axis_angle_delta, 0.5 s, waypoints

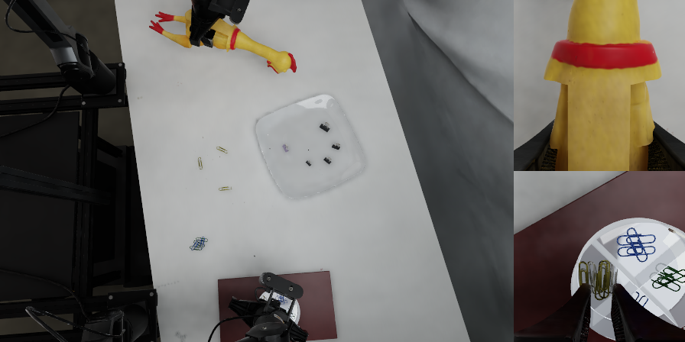R 304 -335 47, 0 0 -100, 81 -59 0, 15. L 315 313 126, 0 0 -100, -52 -86 0, 54. Camera 319 -160 757, 4 19 -98, 98 -21 0

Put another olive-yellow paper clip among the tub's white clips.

right position: -2.6 18.3 1.3; rotation: 0.02 0.00 -1.00 32.5; gripper: 2.3
left rotation: -0.45 0.72 0.53 0.1; gripper: 5.0
